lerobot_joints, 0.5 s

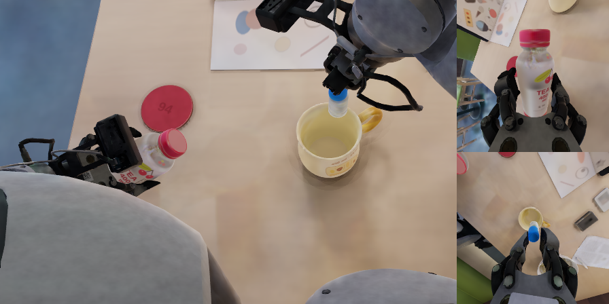R joints -39 -27 42 -116 -18 -10 78, 388 -221 216, 20 28 -94, 82 -57 0, 23. L joints 100 -62 -63 -120 100 -25 -28, 317 61 109, 55 -56 -62, -83 -42 -36, 65. Camera -5 -200 867, 40 16 -90, 6 -99 -14
{"right_j1.pos": -38.6, "right_j2.pos": -27.0, "right_j3.pos": 42.4, "right_j4.pos": -115.7, "right_j5.pos": -18.2, "right_j6.pos": -10.1, "right_j7.pos": 78.3, "right_grip.pos": 19, "left_j1.pos": 100.3, "left_j2.pos": -62.0, "left_j3.pos": -62.6, "left_j4.pos": -120.2, "left_j5.pos": 100.0, "left_j6.pos": -25.1, "left_j7.pos": -28.3, "left_grip.pos": 54}

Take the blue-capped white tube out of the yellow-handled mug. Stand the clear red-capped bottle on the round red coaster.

{"right_j1.pos": -34.9, "right_j2.pos": -27.4, "right_j3.pos": 37.6, "right_j4.pos": -109.7, "right_j5.pos": -20.0, "right_j6.pos": 0.2, "right_j7.pos": 74.5, "right_grip.pos": 0, "left_j1.pos": 96.5, "left_j2.pos": -63.1, "left_j3.pos": -68.1, "left_j4.pos": -107.6, "left_j5.pos": 92.4, "left_j6.pos": -24.2, "left_j7.pos": -3.0, "left_grip.pos": 32}
